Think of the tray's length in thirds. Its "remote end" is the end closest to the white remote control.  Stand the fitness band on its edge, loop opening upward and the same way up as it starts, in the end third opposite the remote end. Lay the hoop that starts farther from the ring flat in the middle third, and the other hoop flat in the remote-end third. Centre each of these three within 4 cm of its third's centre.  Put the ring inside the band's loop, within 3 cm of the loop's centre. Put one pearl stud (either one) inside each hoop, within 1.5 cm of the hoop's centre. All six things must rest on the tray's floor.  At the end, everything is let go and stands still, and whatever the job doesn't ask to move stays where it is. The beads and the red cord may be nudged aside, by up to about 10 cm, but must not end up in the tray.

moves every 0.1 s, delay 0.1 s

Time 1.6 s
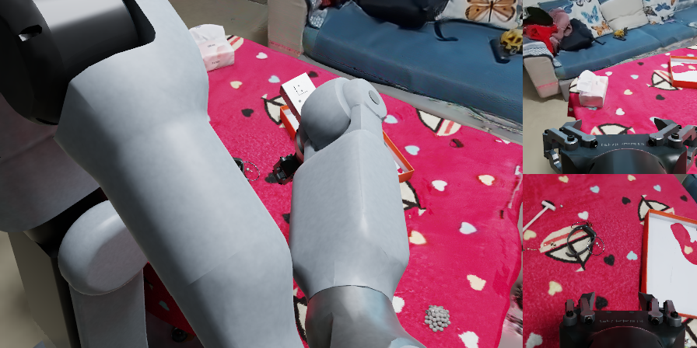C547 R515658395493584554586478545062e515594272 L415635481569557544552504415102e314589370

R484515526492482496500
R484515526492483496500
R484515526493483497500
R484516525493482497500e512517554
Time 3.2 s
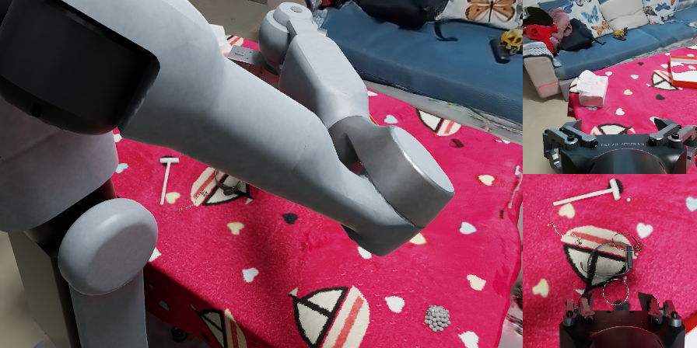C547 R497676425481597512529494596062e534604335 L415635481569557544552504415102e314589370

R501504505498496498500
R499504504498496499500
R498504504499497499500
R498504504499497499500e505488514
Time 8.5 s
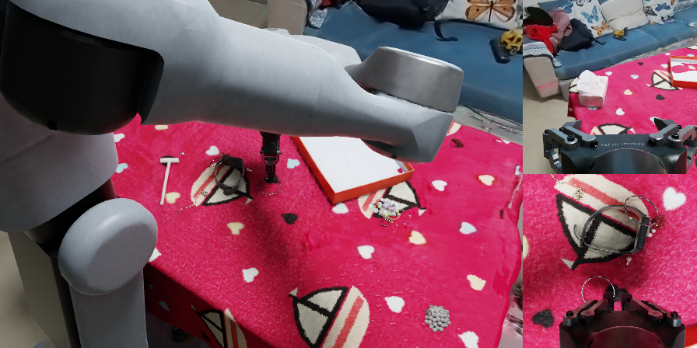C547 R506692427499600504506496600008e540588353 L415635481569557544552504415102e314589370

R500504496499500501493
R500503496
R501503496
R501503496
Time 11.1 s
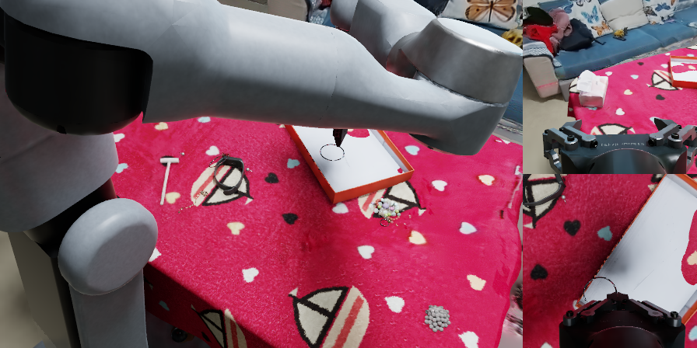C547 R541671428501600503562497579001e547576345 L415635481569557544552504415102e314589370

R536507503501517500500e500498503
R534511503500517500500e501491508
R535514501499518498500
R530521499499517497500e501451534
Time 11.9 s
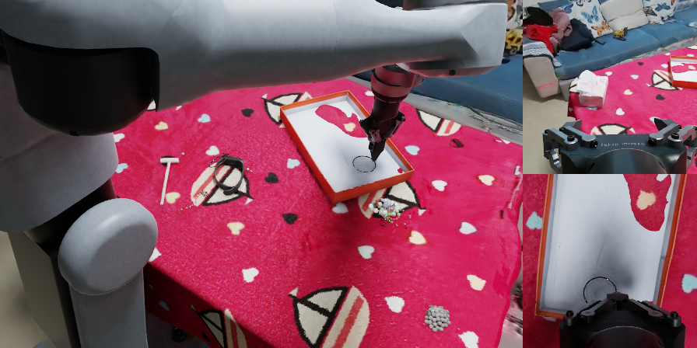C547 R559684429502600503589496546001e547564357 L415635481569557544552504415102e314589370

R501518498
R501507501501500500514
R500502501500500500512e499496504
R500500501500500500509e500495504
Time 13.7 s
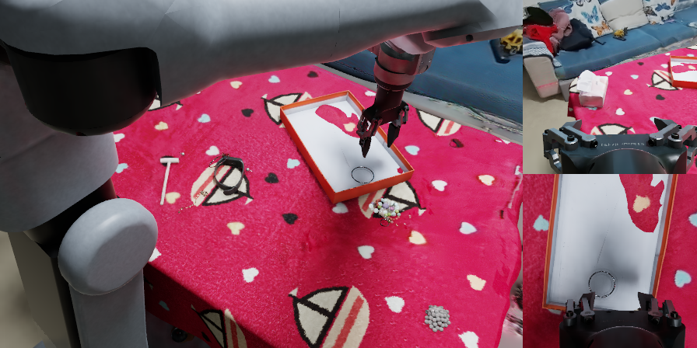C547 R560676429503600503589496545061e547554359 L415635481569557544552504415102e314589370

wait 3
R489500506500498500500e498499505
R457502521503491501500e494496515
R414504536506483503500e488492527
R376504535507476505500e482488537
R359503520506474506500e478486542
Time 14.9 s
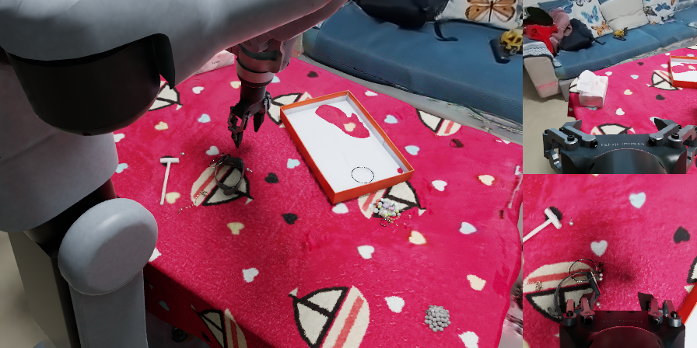C547 R488678439488598514561496579061e536547379 L415635481569557544552504415102e314589370

R478500488500496500500e494496507
R495500497
hold
hold
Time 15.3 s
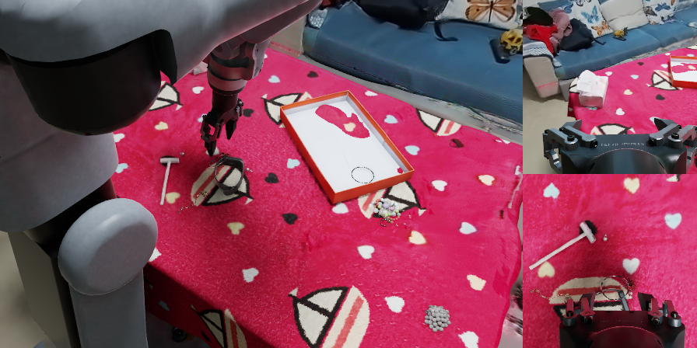C547 R478678435486598514556496582061e533546383 L415635481569557544552504415102e314589370

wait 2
R499509500500503500500
R498516501500505500500
R497518500499505501500
R498511501500504501500e495504506
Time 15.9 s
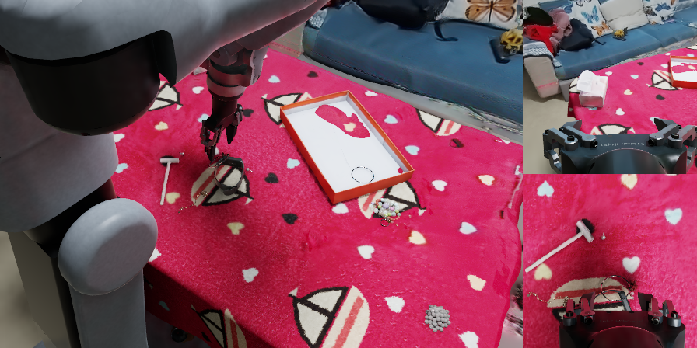C547 R478682434487598514560497580061e533548384 L415635481569557544552504415102e314589370

R499509502e494500507
R500509501
R500509501
R499508500
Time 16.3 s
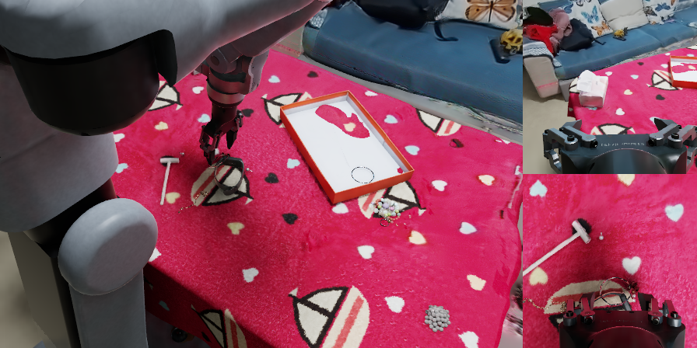C547 R477685435487598514562497578061e531550385 L415635481569557544552504415102e314589370

R500507500
R499505500
R499505501
R499506501
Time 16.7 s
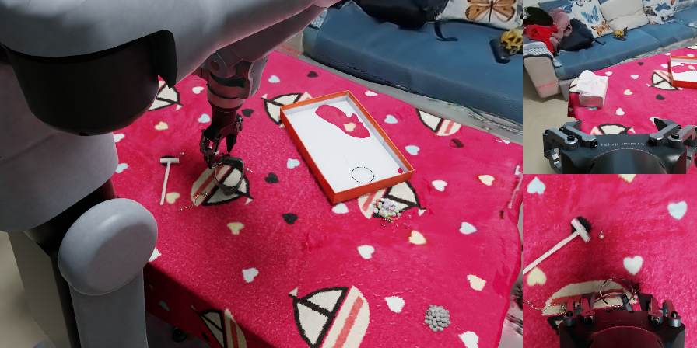C547 R477688435487598514562497578061e531552386 L415635481569557544552504415102e314589370

R500506501
R500503500
hold
hold
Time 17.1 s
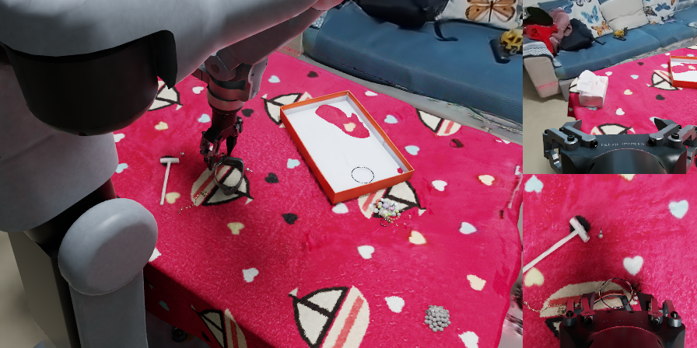C547 R477689435487598514562497578061e530553386 L415635481569557544552504415102e314589370

hold
R499501500500499500481
R499501500500500500481
R499500500500500500485
R499500500500500500495
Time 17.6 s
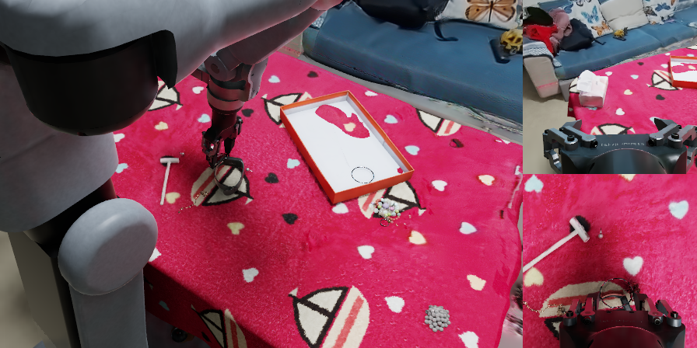C547 R477689435487598515562496578048e530553386 L415635481569557544552504415102e314589370

R499500500500500500495
R499500500500500500495
R504487501500500500505
R508474501
R519471506501502500500
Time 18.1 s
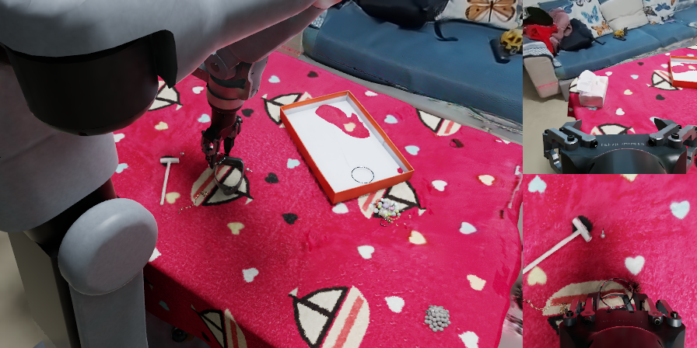C547 R478686435487598514562497579048e531551385 L415635481569557544552504415102e314589370

R526476508501504501500
R532483509502506501500
R535486510503507501500e509482487
R536490508502508501500e508484487
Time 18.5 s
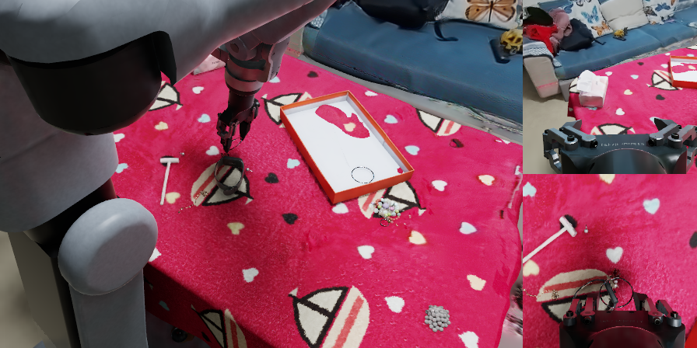C547 R487678437486598517566497575048e535544380 L415635481569557544552504415102e314589370

R538491508502508500500
R537493508502508501500
R537494508502508501500
R539496509502508501500
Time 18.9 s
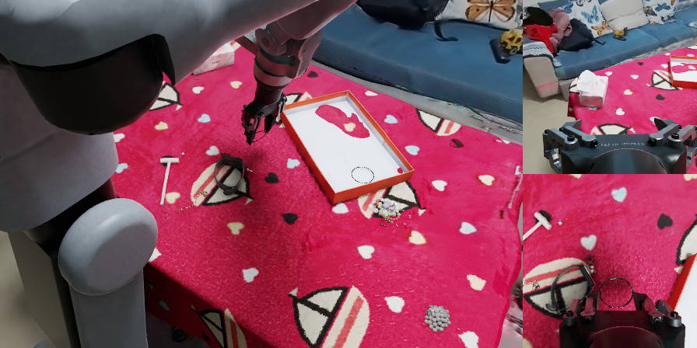C547 R500675439486597520574496567048e539540375 L415635481569557544552504415102e314589370

R538497509503508501500
R539498509503509501500
R538499508502508501500e504498493
R538501508502508501500e503500495
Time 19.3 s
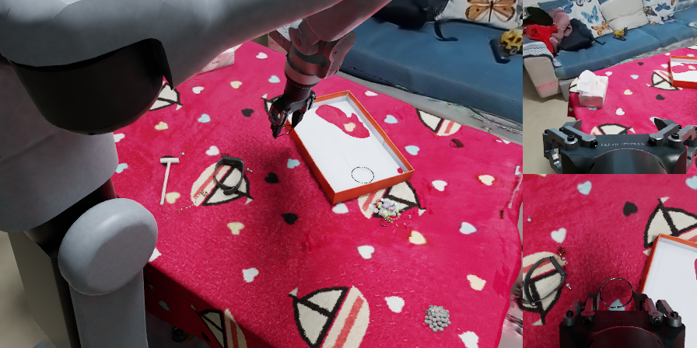C547 R514675442486596525581496559048e542540369 L415635481569557544552504415102e314589370

R539502508502508501500
R538504508502508501500
R538506508502508501500
R537508508502509501500
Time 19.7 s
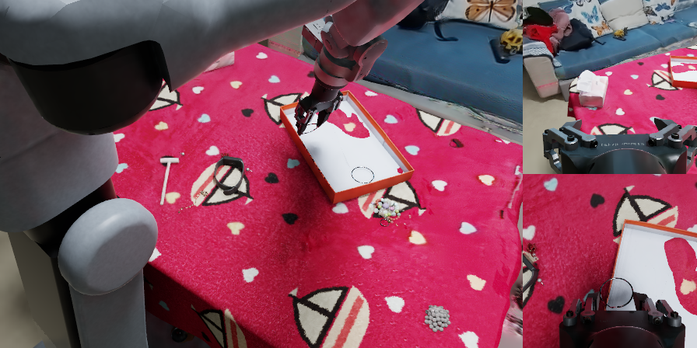C547 R527676445487595529586496550048e543542367 L415635481569557544552504415102e314589370

R537510507502509501500
R534513507502508502500
R533516508503508501500
R527522506502506500500
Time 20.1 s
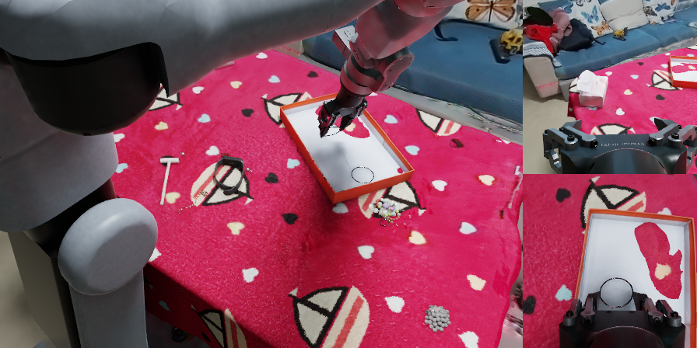C547 R540681447489594533592497540048e544548366 L415635481569557544552504415102e314589370

R519528504
R509522503
R505515502
R503506502500500500515
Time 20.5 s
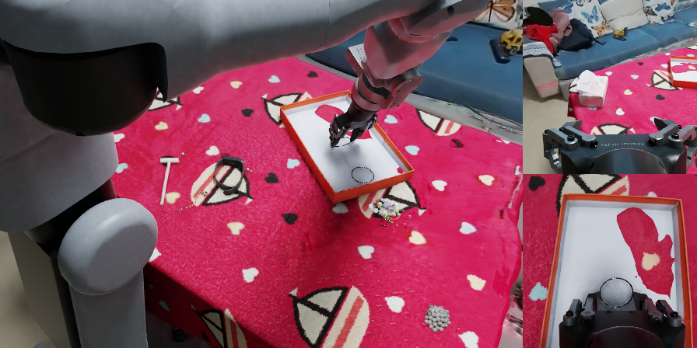C547 R546690448490593534593497536048e543557368 L415635481569557544552504415102e314589370

R502503501500500500515
R501500500500500500511
R502499501
hold
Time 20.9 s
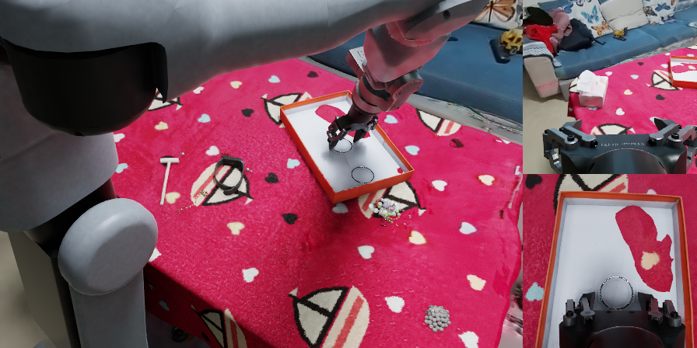C547 R546691448489593534593497536061e542558368 L415635481569557544552504415102e314589370

hold
hold
R501489498
R502478497
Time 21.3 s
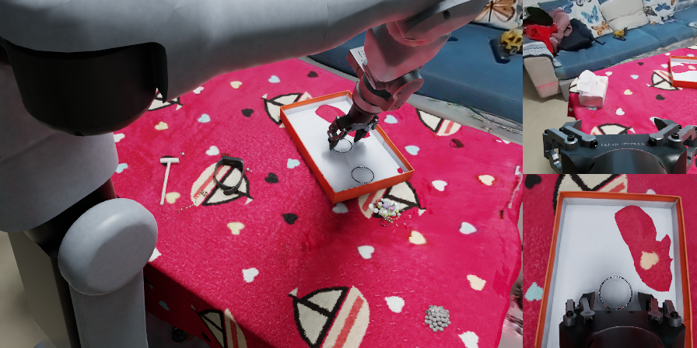C547 R546691448489593534593498536061e543557368 L415635481569557544552504415102e314589370

R504464495501500500464
R504457494501500500464
R503472495500500500472
R500490499500500500491
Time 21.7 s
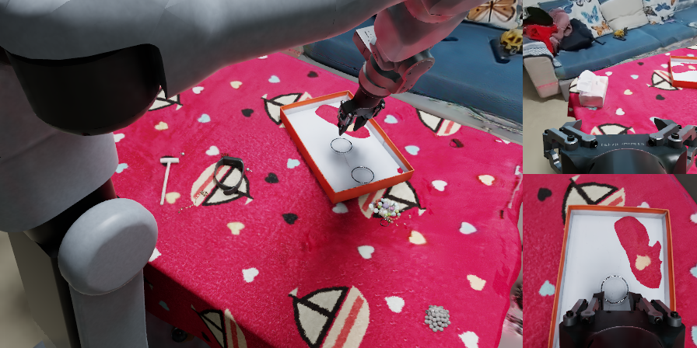C547 R547678447489593535593497537031e545548364 L415635481569557544552504415102e314589370

R498500498
hold
hold
hold
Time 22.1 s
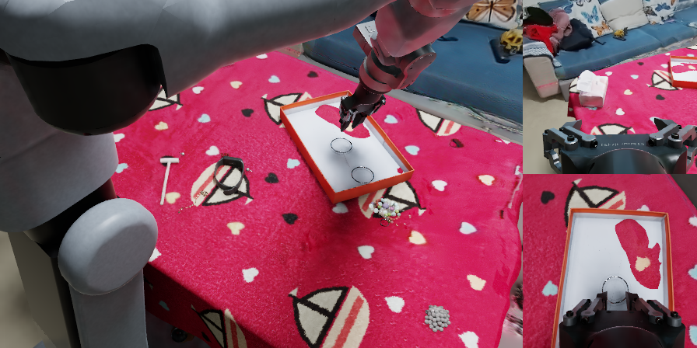C547 R547677446489593534593497537026e545546364 L415635481569557544552504415102e314589370

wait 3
R486501502500494499500e497499505
R448505504500479498500e491496518
R400508502501460499500e482493533
R368509488500448500500e475490542
R369508468498445501500e471489542
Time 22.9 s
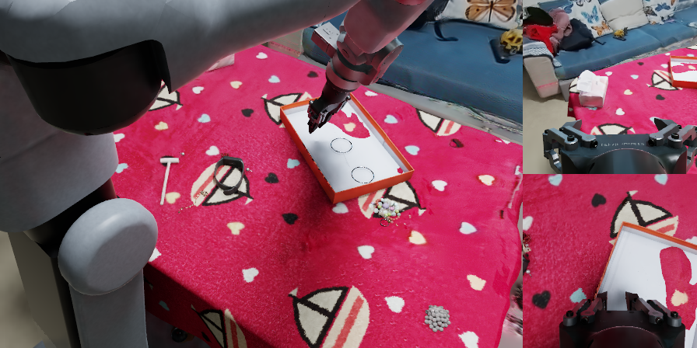C547 R524679447480593530572494569026e541544371 L415635481569557544552504415102e314589370

R390506457497452502500e473491536
R432504464498469502500e481494523
R471501481498487501500e492497510
R495500494499497500500
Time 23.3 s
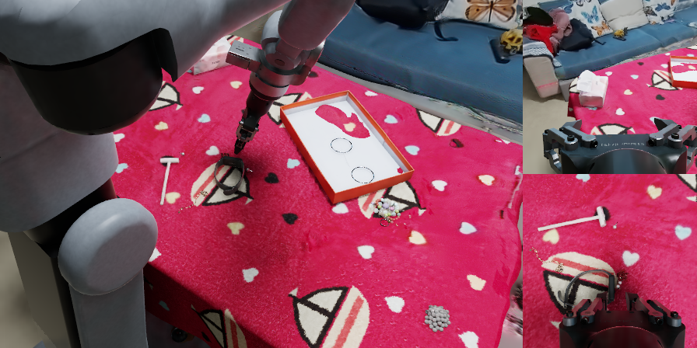C547 R488681436466593512525497597026e533541383 L415635481569557544552504415102e314589370

hold
hold
R499499501
R499499501
R499500501
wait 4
R498507500500501500500
R497513500500502500500
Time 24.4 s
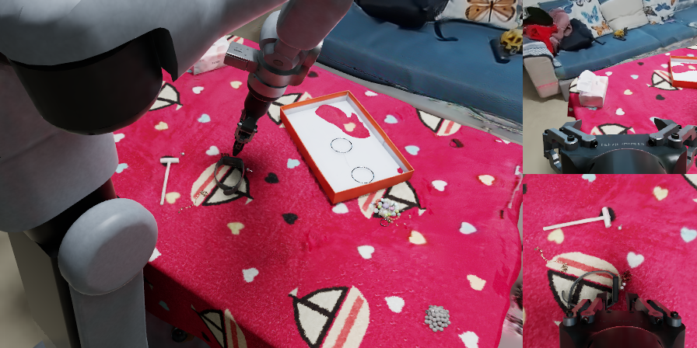C547 R488681435466593511524497597026e533542383 L415635481569557544552504415102e314589370

R498511500e509521491
R499510500e511522487
R498508502
R497508500
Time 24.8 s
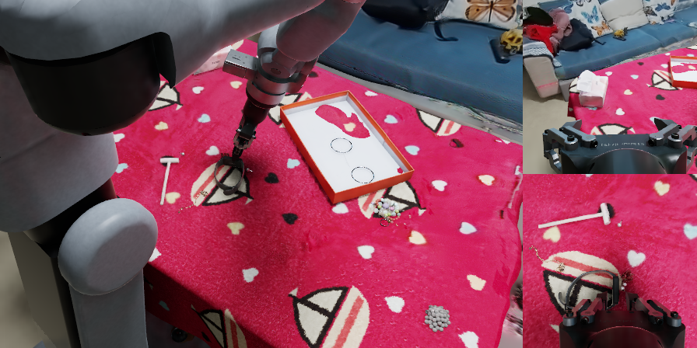C547 R487685435466593512525497597026e535548381 L415635481569557544552504415102e314589370

R499507500e505515493
R499507501e507517490
R499504501
R499504501
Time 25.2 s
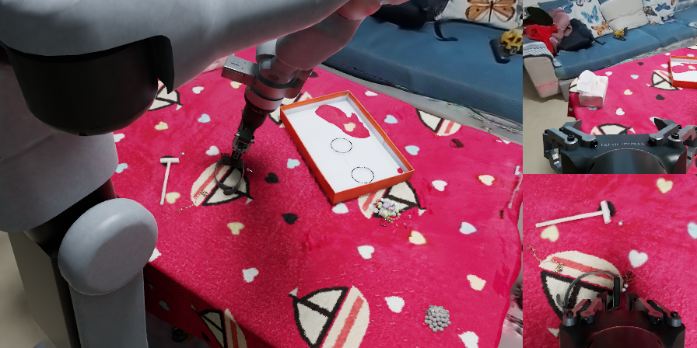C547 R487688435466593511525497597026e536554379 L415635481569557544552504415102e314589370

R500505500
R500506500e504514492
R500503500e505512492
hold
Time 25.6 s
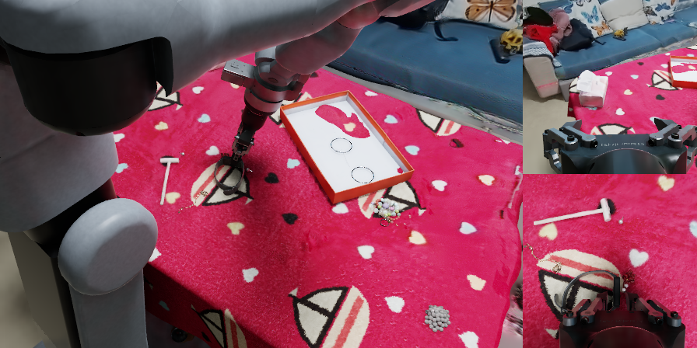C547 R486690435466593511525497597026e537556378 L415635481569557544552504415102e314589370

hold
hold
hold
R500500499500500500474
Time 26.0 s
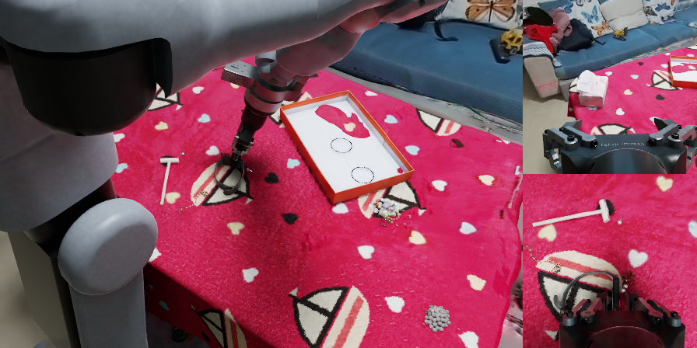C547 R486690436466593512525497597026e538558377 L415635481569557544552504415102e314589370

R500500500500500500474
R500500500500500500483
R500500500500500500492
R500500500500500500492
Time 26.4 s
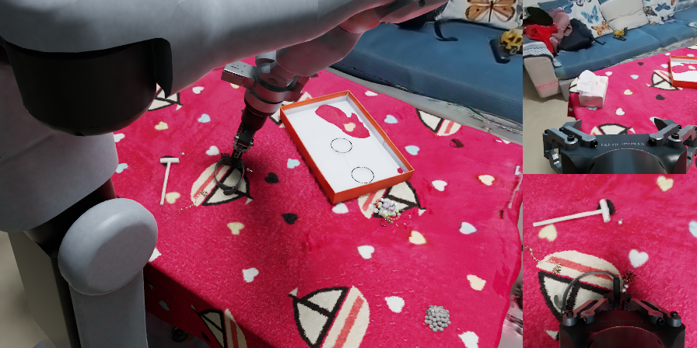C547 R486690435466593512525497597009e538557376 L415635481569557544552504415102e314589370

R500500500500500500492
R503487502
R507474505
R516470512501505500492
R522475515501509500492e510492484
R527481516500513500492e511499482
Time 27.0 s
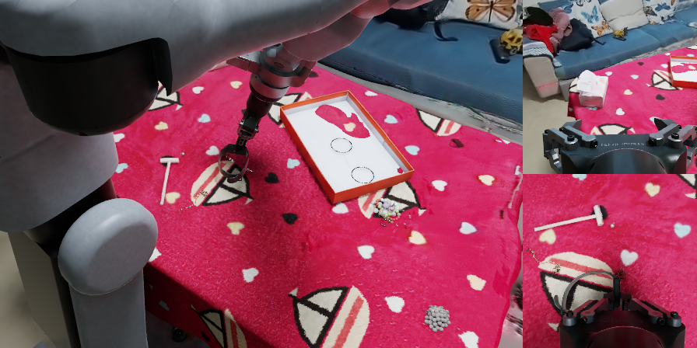C547 R490681438467593513529497596009e540553374 L415635481569557544552504415102e314589370

R527484519500516500492
R528487519500517500492
R529488520501517500492
R531489521501517500492
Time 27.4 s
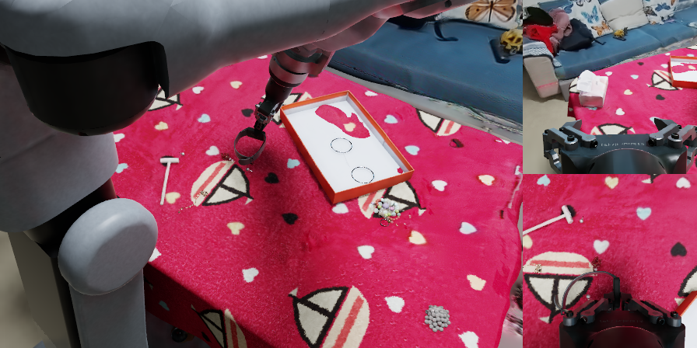C547 R500675444470593519549498587009e543552368 L415635481569557544552504415102e314589370

R531491520501517500492
R531492521501517500492
R531494520500517500492
R532495520500517500492
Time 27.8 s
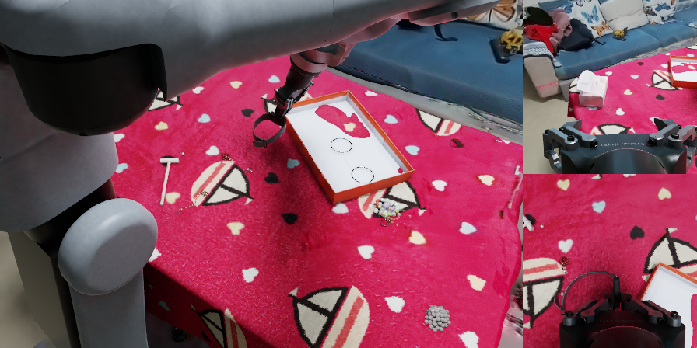C547 R512672451476593526569498572009e544553365 L415635481569557544552504415102e314589370

R532496520501517499492e499497503
R532497520501518499492e497495506
R533498518500517499492
R533499519500517499492
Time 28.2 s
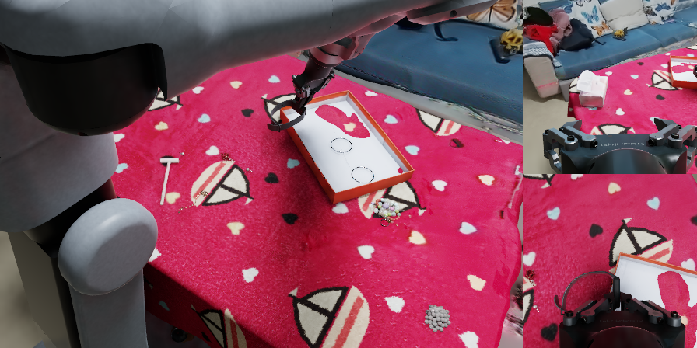C547 R523670458483593532585497553009e544553366 L415635481569557544552504415102e314589370

R532500520500517500492
R529502520500516500492e493502513
R531504520500517500492e491501516
R533507519500516499492
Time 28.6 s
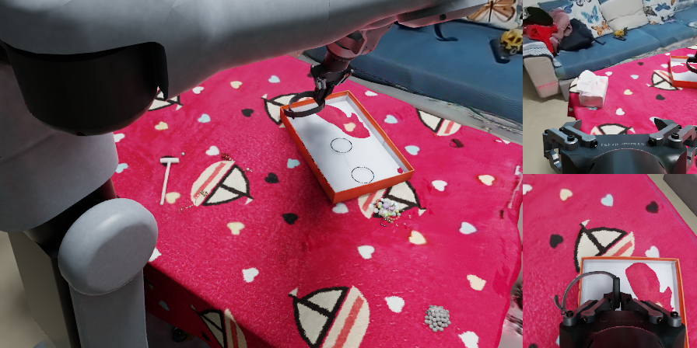C547 R534671466490593535595498531009e542555369 L415635481569557544552504415102e314589370

R534510518500517499492
R525519514500517499492
R518525512500516499492e487518515
R508532506500510500492e486518516
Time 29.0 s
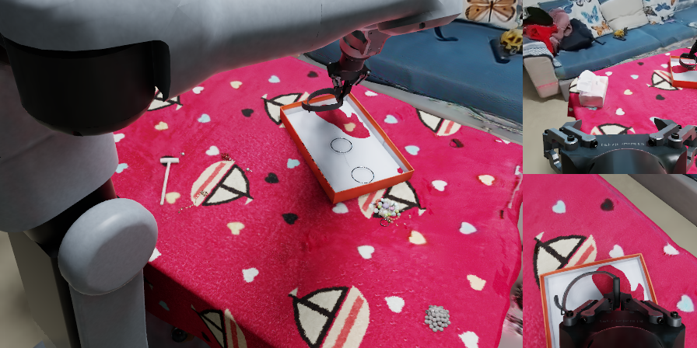C547 R545676472500593536600497507009e539561374 L415635481569557544552504415102e314589370

R506535502500505499492
R503528498
R501518499
R501506501500500500515
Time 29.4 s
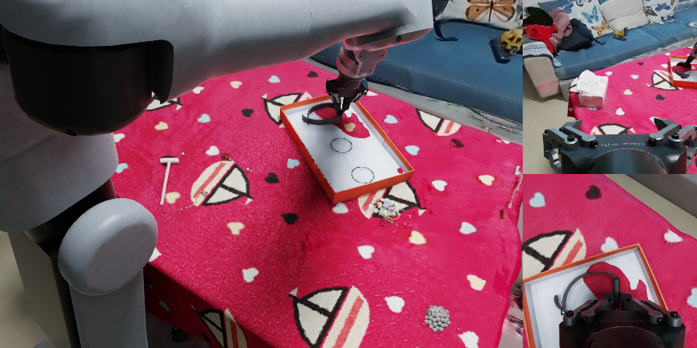C547 R546688473502593536600497500009e535568378 L415635481569557544552504415102e314589370

R501502500500500500515
R501500500500500499512
hold
hold
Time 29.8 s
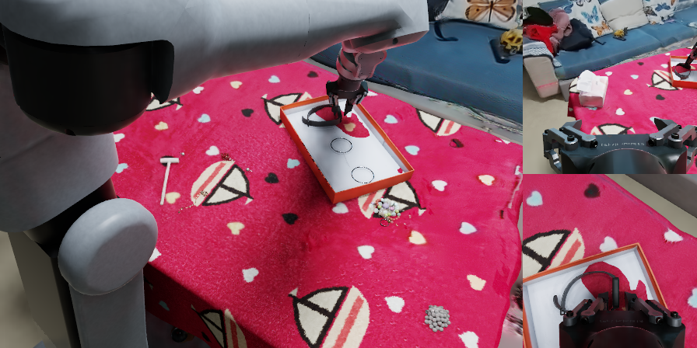C547 R546689473503593536600497500022e534569378 L415635481569557544552504415102e314589370

hold
hold
R501489498
R501478497
R501462495500500500494e514463491
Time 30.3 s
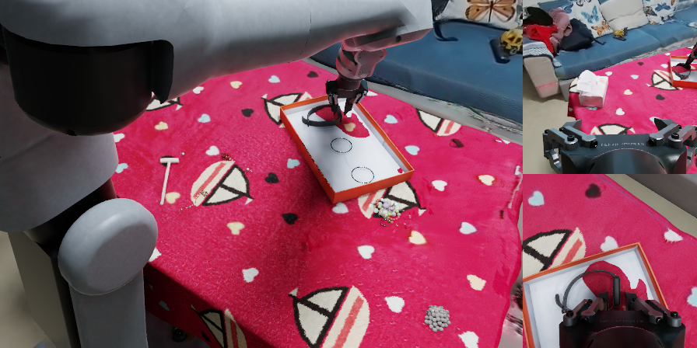C547 R546686472503594535600497500022e535566377 L415635481569557544552504415102e314589370

R499452493501499501494e514453489
R501468494500499499495
R501489497
R496502498
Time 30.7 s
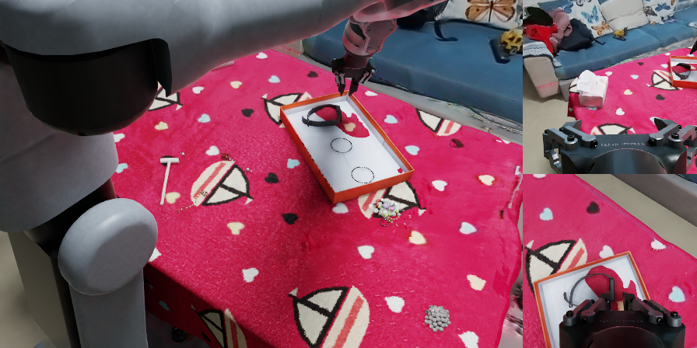C547 R547672471503593536600497500017e540554374 L415635481569557544552504415102e314589370

R499501499
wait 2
R489504498499497500500e499501501
R460511495498490500500e497501504
R421518489497480500500e494502509
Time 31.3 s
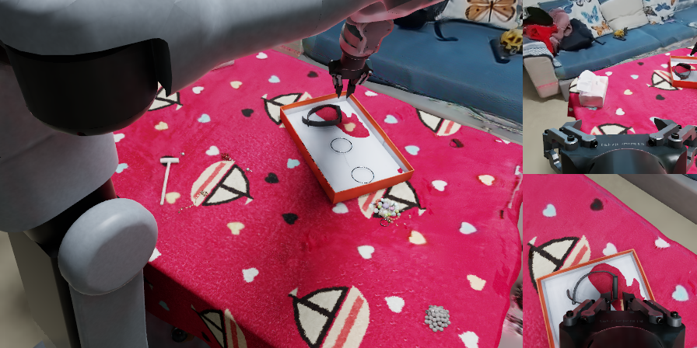C547 R544673470503594535600496503017e539554375 L415635481569557544552504415102e314589370

R386522479496471500500e491503512
R367520467497466501500e490503514
R358512458499464502500e489503515
R364503450501465503500e489503514
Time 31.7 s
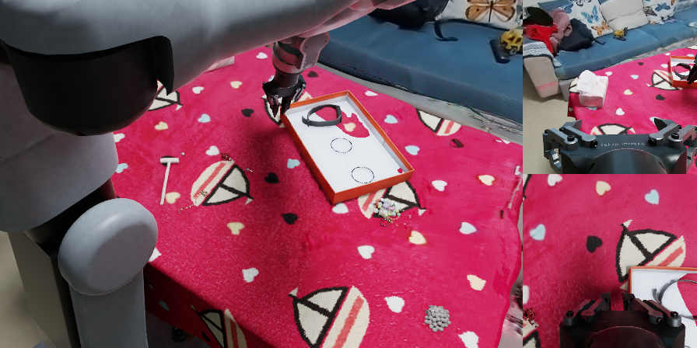C547 R503681461491595530591495542017e536555379 L415635481569557544552504415102e314589370

R379496448502469504500e490503512
R406492453502475504500e492502510
R441492469501484504500e494501506
R475495487501494502500e498500502
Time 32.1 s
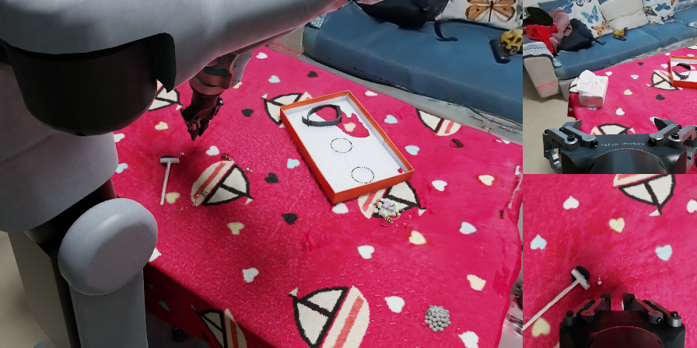C547 R462680443477594526568497573017e532556384 L415635481569557544552504415102e314589370

R494498498
R498499501
hold
hold
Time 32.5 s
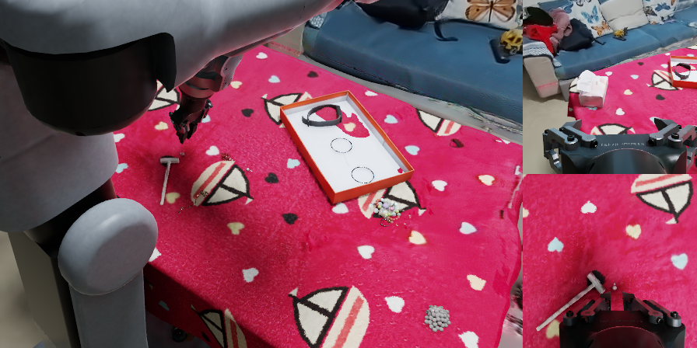C547 R459680442475593526566497575017e532556384 L415635481569557544552504415102e314589370

hold
R498510502
R497518502
R497521500
R499512500
R500510501
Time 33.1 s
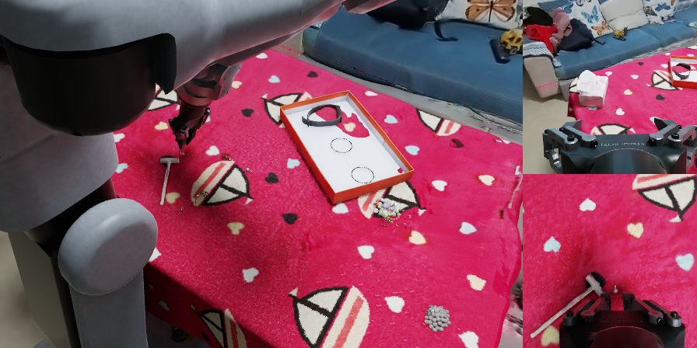C547 R457685442475593526566497575017e530560386 L415635481569557544552504415102e314589370

R500511501
R499512499
R499509500
R500507501
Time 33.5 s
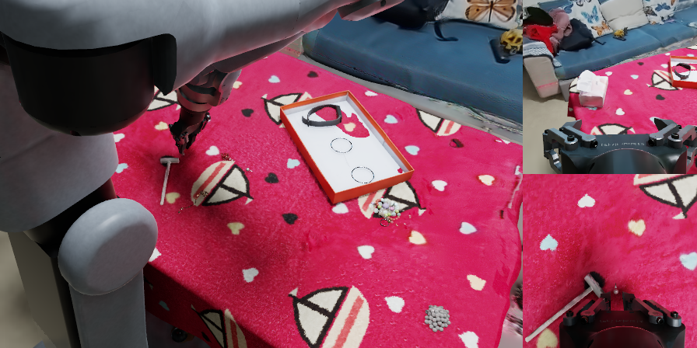C547 R457689443475593526566497575017e529563386 L415635481569557544552504415102e314589370

R500507500
R500505499
R500505499
R500506500
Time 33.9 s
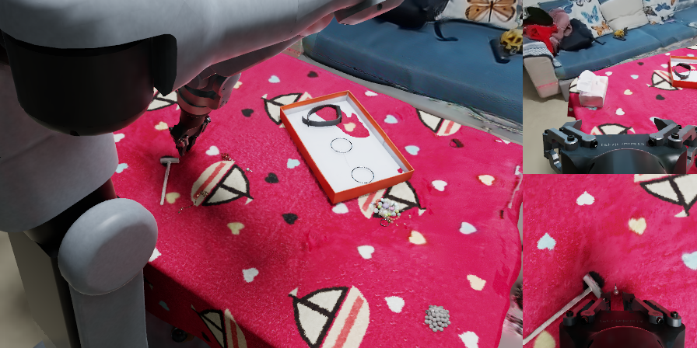C547 R457691443475593526566497575017e528564387 L415635481569557544552504415102e314589370

R499506500
R500503499e501507497
R500501499e502506497
hold
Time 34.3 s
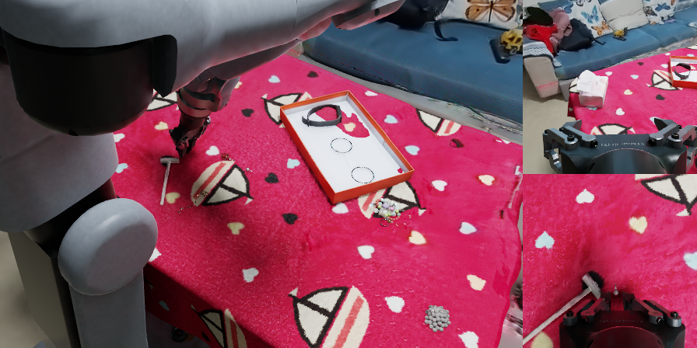C547 R457692443475593526566496575017e528566387 L415635481569557544552504415102e314589370

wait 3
R500501500
hold
R500501500500500500483
R500501500500500500483
